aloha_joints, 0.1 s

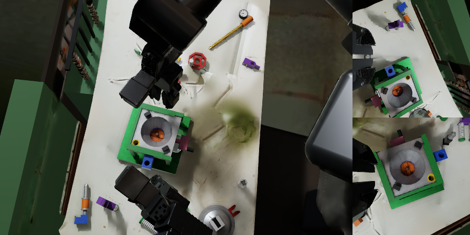R joints 83 -142 -86 -104 -78 78 16, 428 -120 171, 1 15 -99, 94 -35 -4, 16. L joints -98 65 -98 -131 138 35 54, 389 123 235, 39 -26 -88, -39 -91 9, 7. Camera 304 198 1105, 8 -29 -96, -97 -26 0
[-1.718, 1.139, -1.718, -2.293, 2.415, 0.611, 0.946, 0.08, 1.441, -2.486, -1.499, -1.815, -1.354, 1.356, 0.274, 0.19]

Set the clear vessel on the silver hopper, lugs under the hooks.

[-1.718, 1.139, -1.718, -2.293, 2.415, 0.611, 0.946, 0.08, 1.431, -2.450, -1.499, -1.772, -1.429, 1.419, 0.199, 0.26]
